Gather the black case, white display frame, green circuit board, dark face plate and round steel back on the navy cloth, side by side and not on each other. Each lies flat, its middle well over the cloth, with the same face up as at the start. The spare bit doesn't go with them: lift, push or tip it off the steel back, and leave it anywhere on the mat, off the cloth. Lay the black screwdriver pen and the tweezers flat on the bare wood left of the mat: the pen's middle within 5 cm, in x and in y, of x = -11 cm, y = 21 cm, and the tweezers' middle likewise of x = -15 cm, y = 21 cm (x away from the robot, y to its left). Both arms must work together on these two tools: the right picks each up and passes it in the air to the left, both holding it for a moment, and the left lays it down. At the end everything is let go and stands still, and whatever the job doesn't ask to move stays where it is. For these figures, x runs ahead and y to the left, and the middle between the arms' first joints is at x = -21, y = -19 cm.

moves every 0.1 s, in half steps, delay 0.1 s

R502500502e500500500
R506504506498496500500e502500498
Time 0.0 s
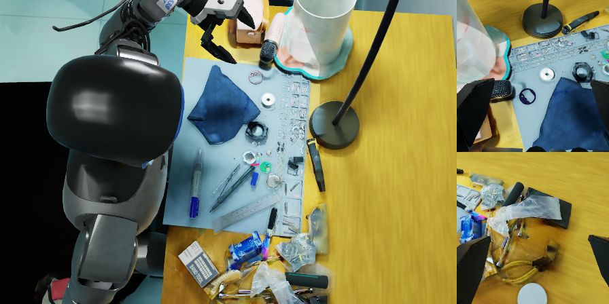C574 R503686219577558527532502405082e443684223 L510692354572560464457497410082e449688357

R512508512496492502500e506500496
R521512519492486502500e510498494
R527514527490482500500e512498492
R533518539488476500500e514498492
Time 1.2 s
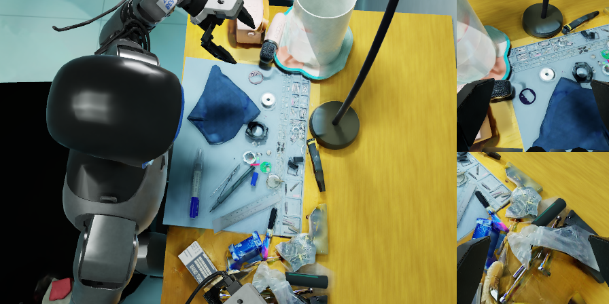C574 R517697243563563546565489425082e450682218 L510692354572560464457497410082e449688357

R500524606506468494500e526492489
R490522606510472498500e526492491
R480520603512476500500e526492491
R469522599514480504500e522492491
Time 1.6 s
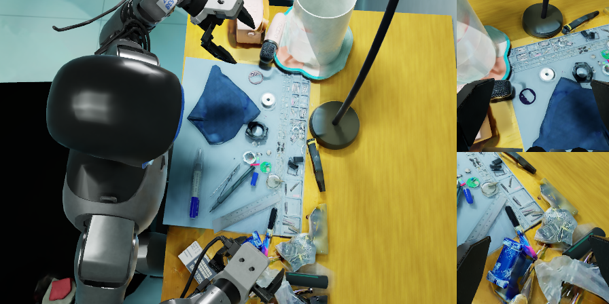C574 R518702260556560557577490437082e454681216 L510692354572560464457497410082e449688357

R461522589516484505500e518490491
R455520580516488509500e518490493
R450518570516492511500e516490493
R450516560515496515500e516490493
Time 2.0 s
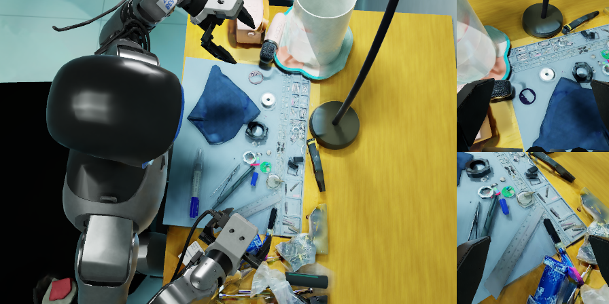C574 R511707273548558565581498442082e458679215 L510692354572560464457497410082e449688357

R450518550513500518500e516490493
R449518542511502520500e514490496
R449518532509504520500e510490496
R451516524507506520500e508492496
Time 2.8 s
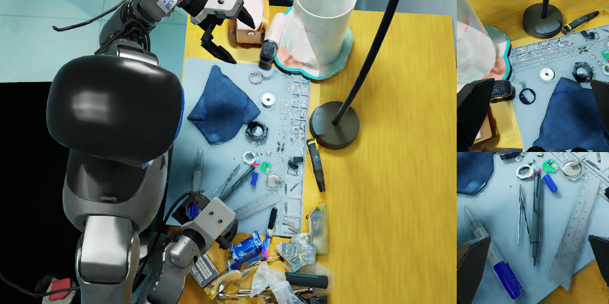C574 R497716281540565565575518436082e461676213 L510692354572560464457497410082e449688357

R484498511504500506500e504498500
R490494508e502498500
R494492508
R498492506
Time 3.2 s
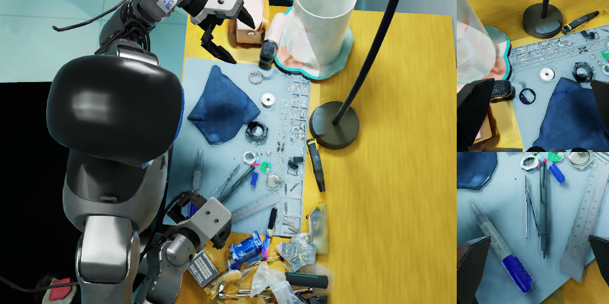C574 R495717282538566565573521435082e462675213 L510692354572560464457497410082e449688357

R496492506
R496492506
R496492506
R498492506
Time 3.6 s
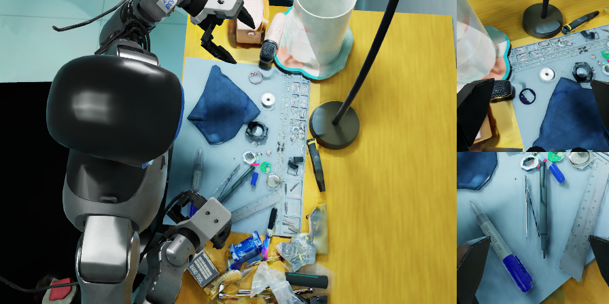C574 R494716282538566565573522435082e462675213 L510692354572560464457497410082e449688357

R498496504
hold
hold
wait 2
R502502500500500500484
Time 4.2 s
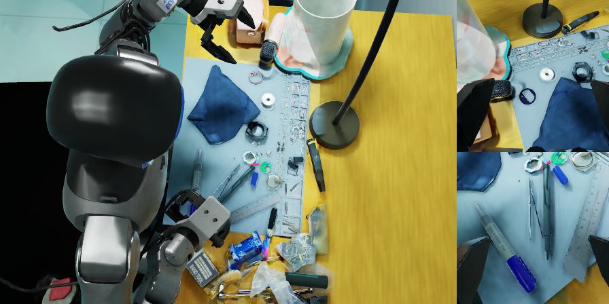C574 R494716282538565566574522436082e462675213 L510692354572560464457497410082e449688357

R500504500500500500484
R502508498500500500491
R502510498
R500512496
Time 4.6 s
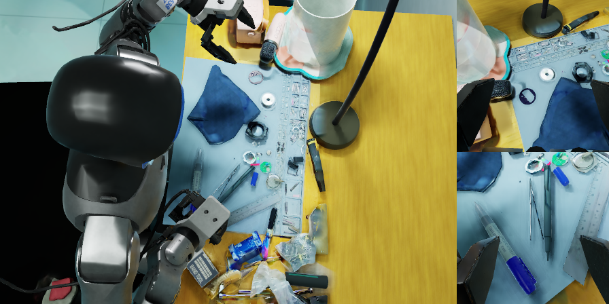C574 R494716282538565566574522437067e462675213 L510692354572560464457497410082e449688357

R498512496
R500512496498502502466
R500512496498502502466
R500514496498502500480
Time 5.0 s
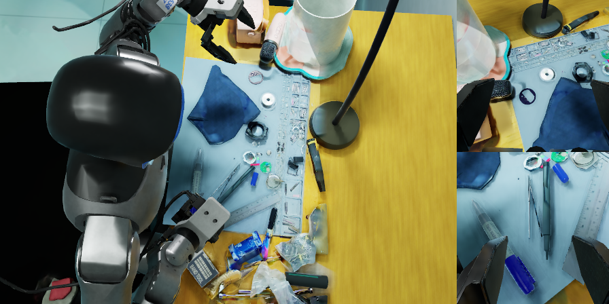C574 R494717282538565566574522436045e461676213 L510692354572560464457497410082e449688357

R500514496
R500512498e506498500
R500512498e508496498
R500512496
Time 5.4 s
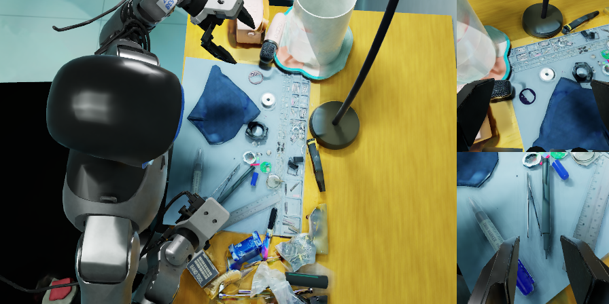C574 R494719282538565566574522436034e461676213 L510692354572560464457497410082e449688357

R500514496
R502514496
R500514496
R500510496
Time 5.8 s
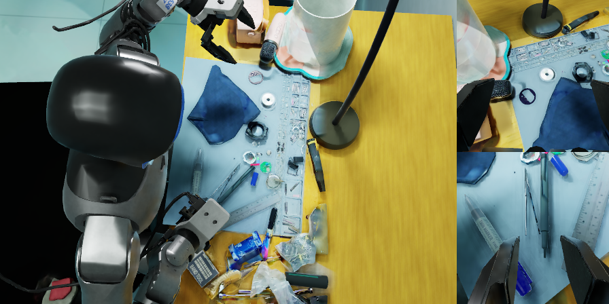C574 R494721282538565566574521436034e462676213 L510692354572560464457497410082e449688357

R500510498500500502484
R500510498500500502484
R500512498500500502491
R502512498
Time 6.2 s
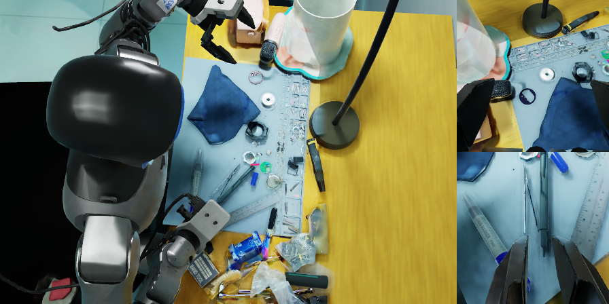C574 R494722282538565566574522436019e461676213 L510692354572560464457497410082e449688357

R500512498
R500512498
R500512498
R500512498
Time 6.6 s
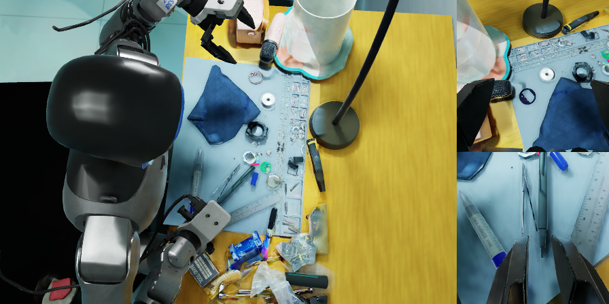C574 R494723282538565566574522436018e461677214 L510692354572560464457497410082e449688357

R500514498
R498514498
R498512498
R500512500
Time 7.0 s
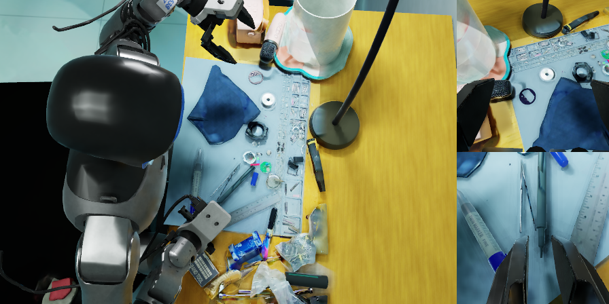C574 R494725282538565566574522436018e461678214 L510692354572560464457497410082e449688357

R500512500
R500512500e508502502
R502512498e508500500
R500512498
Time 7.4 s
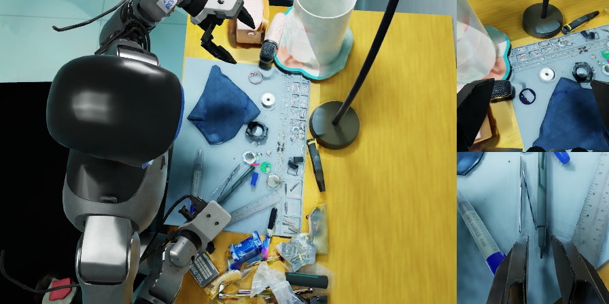C574 R495726282538565567574522437018e461678215 L510692354572560464457497410082e449688357

R500514496
R500512500
R500512500
R502512500
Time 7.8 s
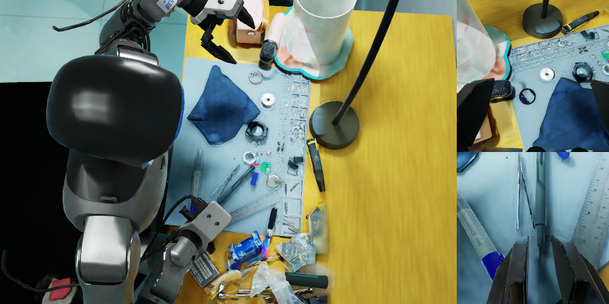C574 R495728282537565566574522436018e462679215 L510692354572560464457497410082e449688357

R502512498
R502512498
R502510500
R500514498
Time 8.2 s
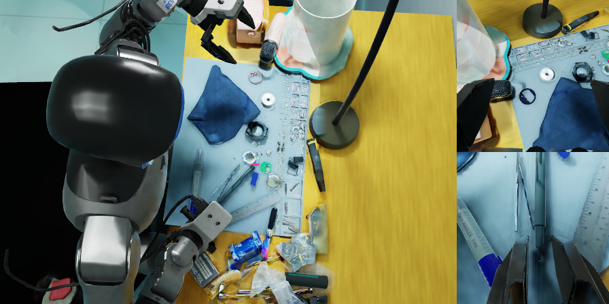C574 R495728283538564567574523436018e462680215 L510692354572560464457497410082e449688357

R498516496
R500500500500500500500
R500500500
hold
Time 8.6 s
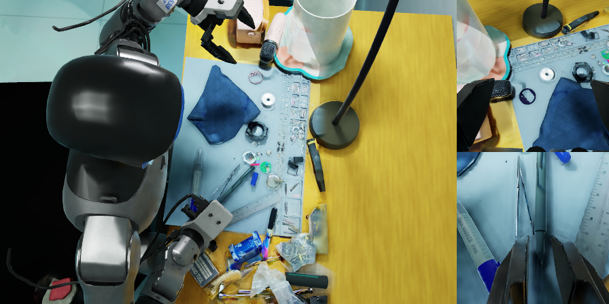C574 R496728283538563568574523437018e462680216 L510692354572560464457497410082e449688357

hold
hold
R502502498498502502482 L500502498500506502500
R502504498494502502482 L498504494502510504500
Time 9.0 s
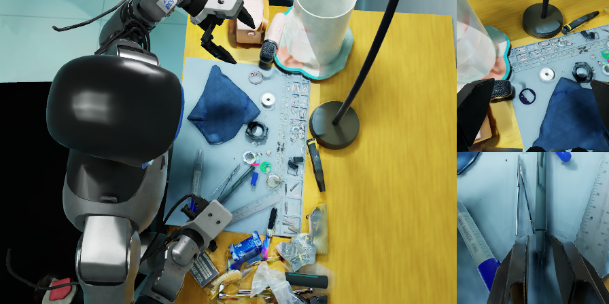C574 R496729283538564567574522437012e462680216 L510692354572560464457497410082e449688358

R502502500496502502494 L496510488506524508493
R500502500498500502495 L495514482508534510493
R498502498498500500495 L495518480508540512490e489460522
L495520478508542512494e489454524
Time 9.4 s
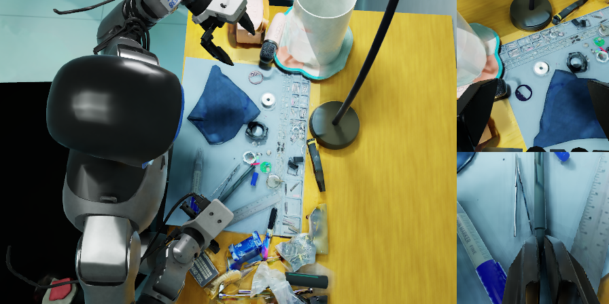C574 R496729283538565566573522436006e463681216 L509694353562565457445497417074e448685359

L495518474508544512491
L497514474510544508494
L495516478512544508491
L493518480514544510494
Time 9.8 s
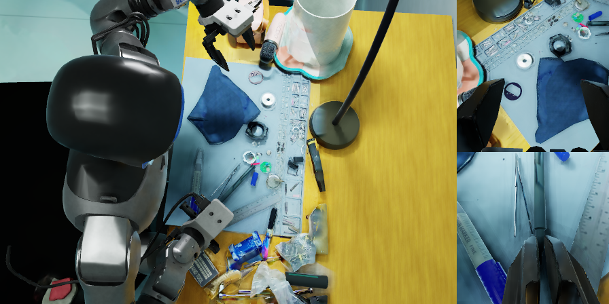C574 R496729283538565566573522436006e463681216 L508698349544572447425497434063e448678364

R498494500 L493520482514544508491e513454522
R498486500 L493520482516544507493e513450522
R500476504 L497514480510538504491
R504466508502498500495 L501508484508532500494
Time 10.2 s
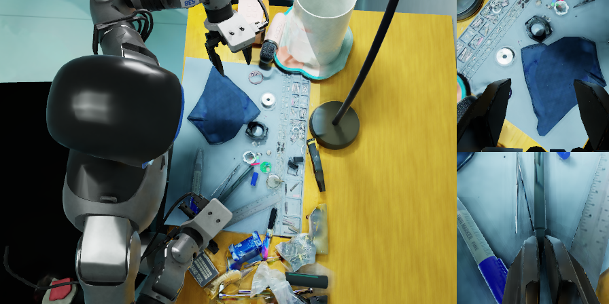C574 R495728283538566565574521436006e463680216 L505702346523580445410496456052e450671367

R506462512502496498495 L500508486508528502500
R504474508 L500504494508518500500e510472508
R503480518502494498495 L500504494506516500494e508468508
R505482524500492496495 L502502492504516498494
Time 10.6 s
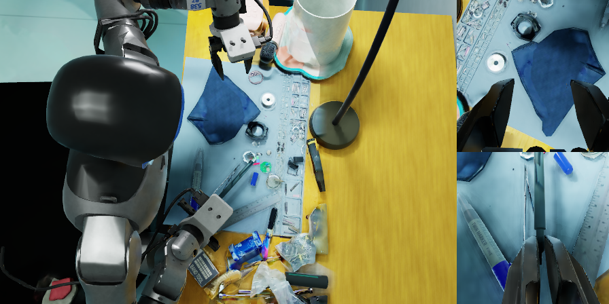C574 R495723284537566565575520437006e465679215 L504704344513584447405496470046e453668369

R505478532500488494495 L508500490506520494500
R501480534498488496495 L504504490506520498500
R499488524498492498495 L504502494506514498500
R497490524500490498495 L504502496506512498494
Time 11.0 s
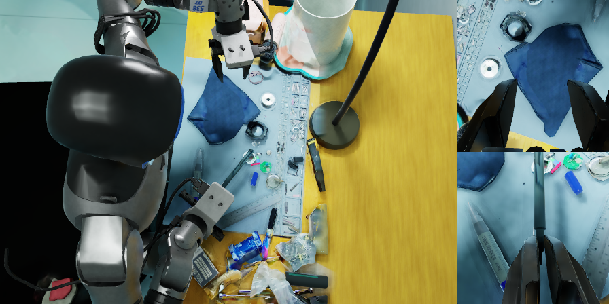C574 R496720289535566567580517442006e470682218 L504705342506585448402496481042e455664370

R499492526500488496495e533508515 L504502496506514496494e510478504
R501488536500486494495e543512523 L504502494508518496500e514474504
R499492536498488496495 L504502492506516496500
R499494532496488498495 L508498492504516496500
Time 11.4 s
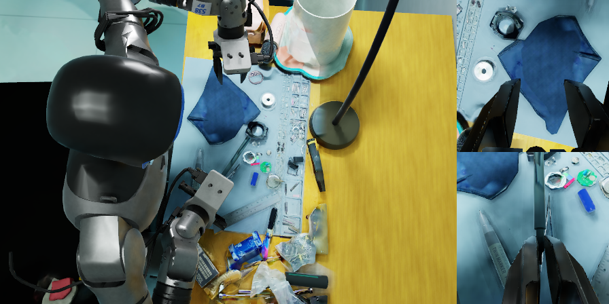C574 R496719294532566568584513448006e475684221 L503707342501588452401496490037e457661370

R501498520498492498495 L504500494502512498500
R503496520498492498495 L504500496504512496493
R505494526498490496495 L504502496506512496493
R505492534498488496495 L506502494508516496500
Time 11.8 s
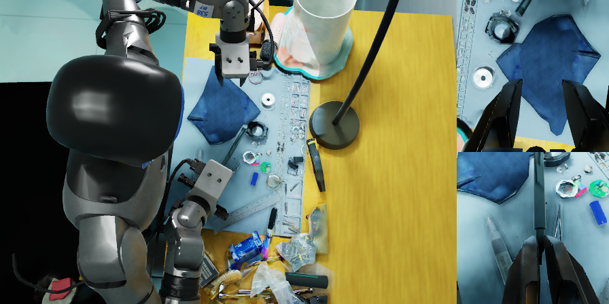C574 R496718298529567569588511453006e479686225 L503708340497589454400496498032e459660370

R505494530498488496495 L506502494506516496500
R505494526498490496495 L504502494504514496500
R505494524498492496495 L504502496504512496500
R505494522498492496495 L506500496504512496495
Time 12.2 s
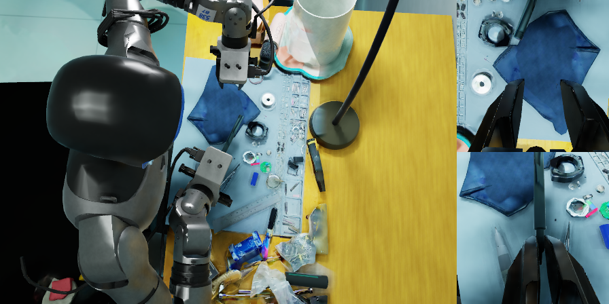C574 R496717303525567570591507460006e484688230 L502709339493590457400496507030e461659370

R505494522500492496495 L506500496504510496495
R505494520500494498495 L506500496504510496500
R505494520500494498495 L506500496504508496500
R507494518500494498495 L506498496504508494500
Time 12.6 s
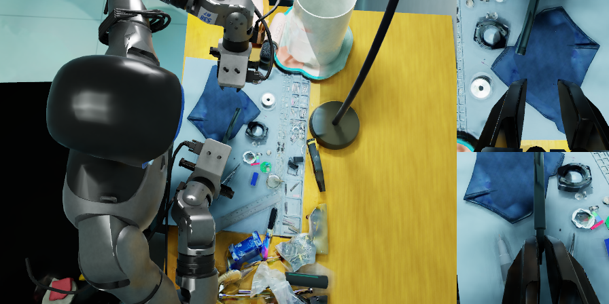C574 R496717306523567570593505465006e487688233 L502710339491591460401496513026e463657370

R507494516500496496495 L506498496504508494500
R507494516502496498495 L506498496502508496500e508488500
R505492516502496498495e518492511 L506498498502508496500
R506492514 L508496498500506496500
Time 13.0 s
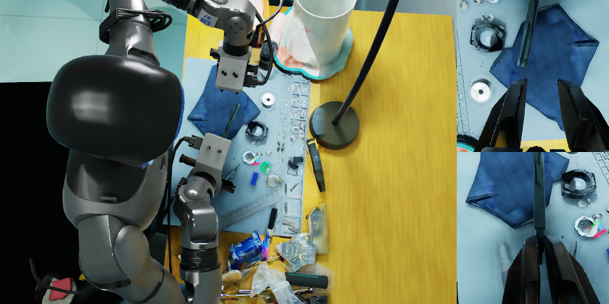C574 R496716308522568570595503468006e489688236 L501711338489592463402496518026e464656370

R505490516504496498495 L512494496500504494500
R505492516 L510494496502504494500
R509492516 L508496496
R509490516502498498495 L508496498500504496500
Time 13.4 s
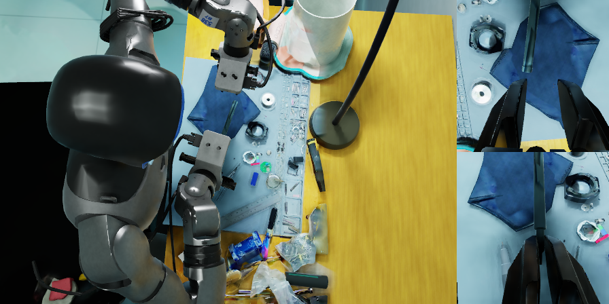C574 R496716310520568570595503470006e491687237 L502711338489592463402497521026e465655370

R510490514 L508498498
R508492514502496498495 L508498498502504496500
R508492514 L508498498502504496500
R509490516502498496495 L508496498502504496500
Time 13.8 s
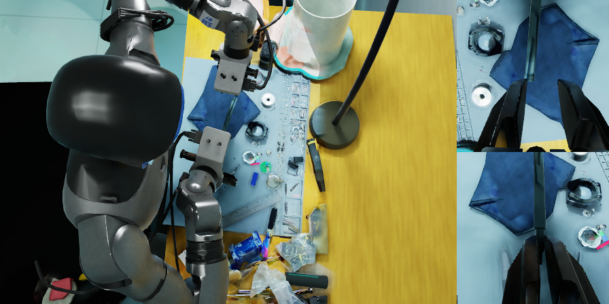C574 R496716311519568571596502472006e492687238 L502711338488593464403496523026e466655370

R507490516 L506496498502504496500
R508492514502498496495 L506496498502506494500
R506494510 L508496498502504496500
R508492508 L508496500
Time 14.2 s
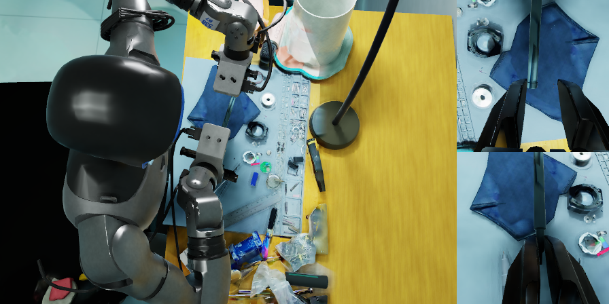C574 R496716313519568571596501474006e493687240 L502711338488593466403497525026e466654370

R508490508 L506496500
R508490508 L504498498
R508492506 L504498498
R508494506
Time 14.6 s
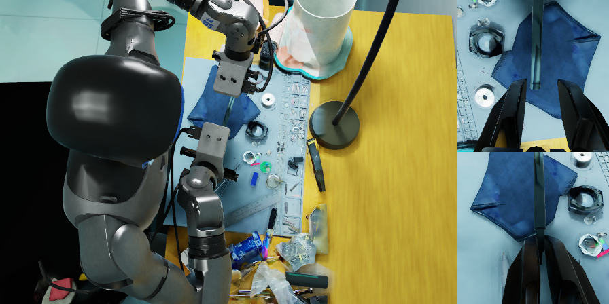C574 R496715313518568571597501474006e493687240 L502711337488593466404497526026e467654370

R504494504
R504496502
hold
hold
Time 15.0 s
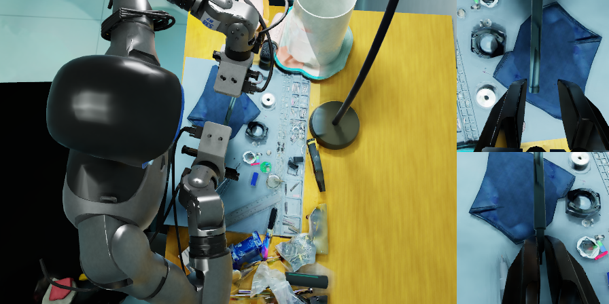C574 R497715313519567571596501474006e494687240 L503711337489593466403498526026e467654370

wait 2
L502504498
L504508496500504500500
L500508496
L500510496
L500510496
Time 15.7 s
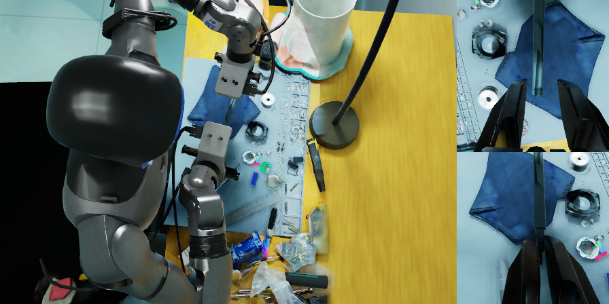C574 R497715313519567572596501474006e494687240 L503712337488594467404498528026e469653370

L500512496498502500500
L500510496498504500500
L500510496
L500510496
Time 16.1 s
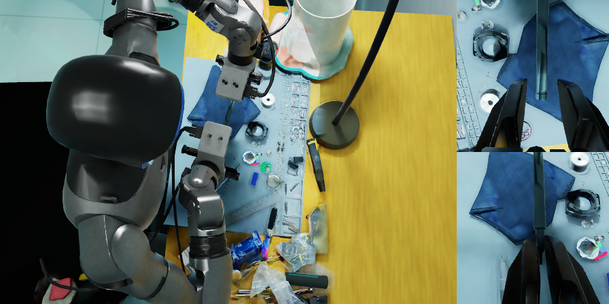C574 R497715313519567572597501474006e494687240 L504713336489593466404499529026e470652369

L498508496
L498508496
L496508496
L496508498500502502500
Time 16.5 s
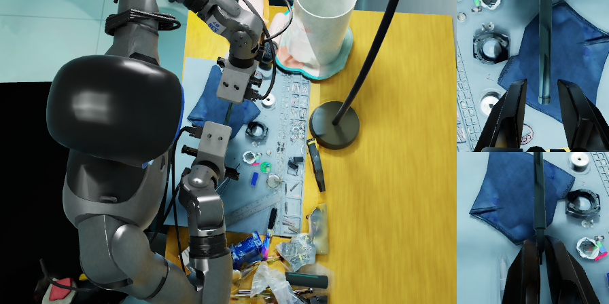C574 R497715313519567572597501474006e494687240 L504714335489593466404499529026e472650369

L496510498
L496510496
L496510496
L496508496
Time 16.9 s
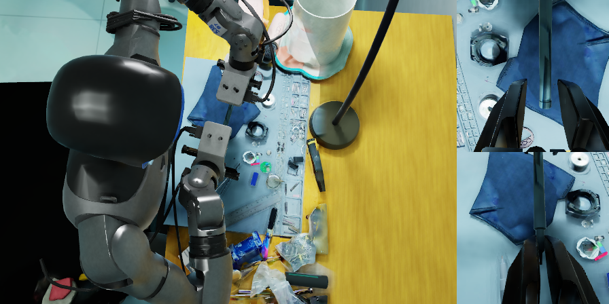C574 R497715313519567572597501474006e494687240 L504716335488594467405499530026e474649368

L496508498
L496508498
L496506500
L496502500
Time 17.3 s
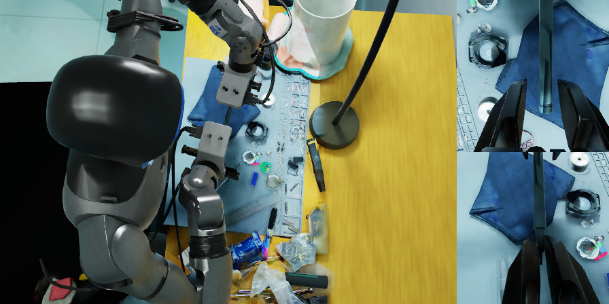C574 R497715313519567572597501474006e494687240 L504717335488594467405499530026e475648367

L498502500500500502474
L498502500500500502474
L498502500498500500489
L498500500498500500490
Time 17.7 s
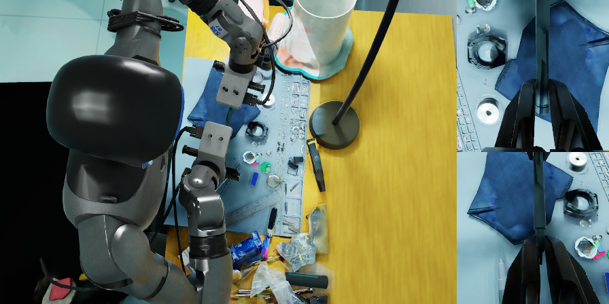C574 R498715313520567571596500473006e494687240 L504717334487593467405498531010e475648367

L498500500500500500490
L500500500500500500490
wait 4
R500500500500500500521
R502502500500500500521
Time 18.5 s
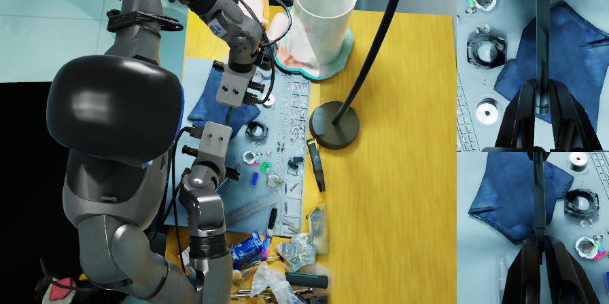C574 R497715313519567571596501474009e494687240 L504717334488593466405498530010e475648367

R502502498500500500515
R504502498
R502494494
R502484492
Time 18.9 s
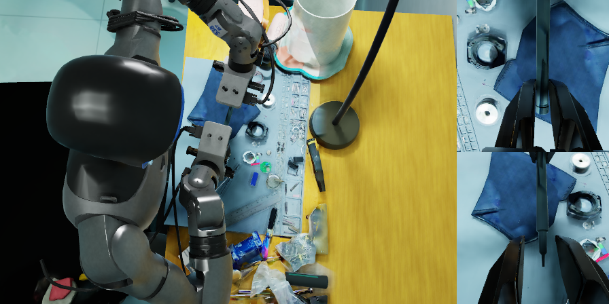C574 R497714314518567572597501474026e494686240 L504717334487593466405498530010e475648367

R500470488
R497462484
R498474486
R500490490
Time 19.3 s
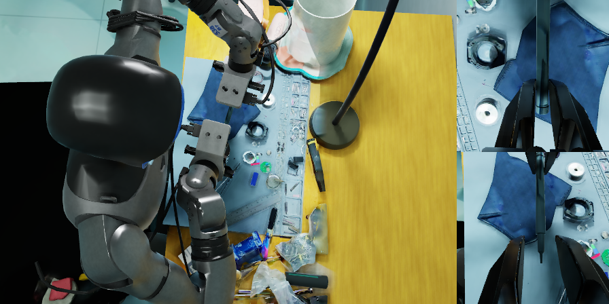C574 R497709313519566573597501475026e495685240 L504717334487593466405498530010e475648367

R504500494
R504502496
R504502496
R504504496
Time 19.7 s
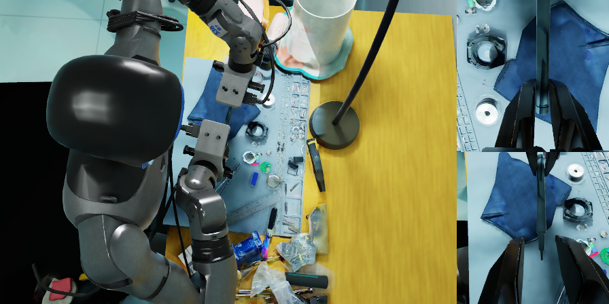C574 R496708312518566573597501475026e496685240 L504717334487593466405498530010e475648367

R502502498
hold
hold
hold
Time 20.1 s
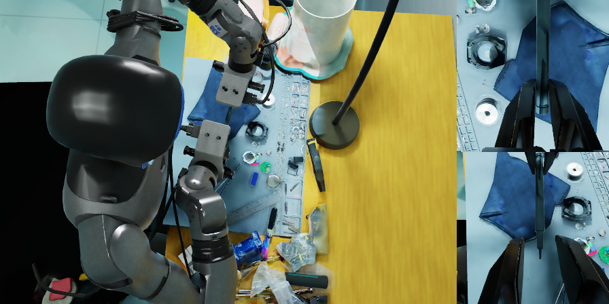C574 R496708312518567572597501474026e496685240 L504717334487593466405498530010e475648368

hold
L502500506500498500491e496502502
L509500520498490498491e484510507
L515502541496478494490e466522513
L518504567496466492491e451530516
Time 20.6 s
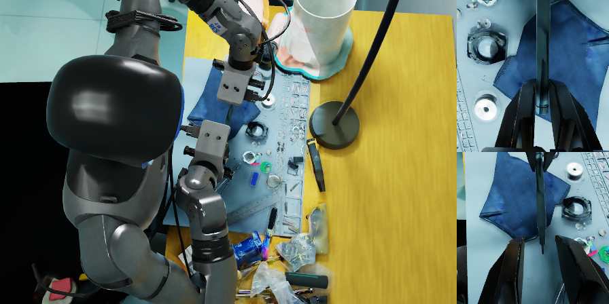C574 R496708312518567572597501474026e496685240 L504717335488593465404498528010e474649368

L509506594496456494491e436536512
L494506614500448496491e426536509
L471508629502442498490e420534501
L445510632504442500491e420528493
